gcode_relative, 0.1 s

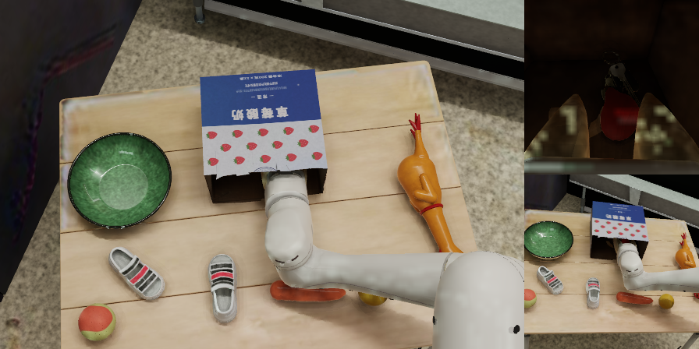R 757 -99 13, 92 -10 -39, -11 -99 0, 73. Camera 199 44 1253, 38 -7 -92, -18 -98 0

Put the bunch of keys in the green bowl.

G91 G1 X0.0 Y0.0 Z0.0 A0.0 B0.0 C0.0 S31.9
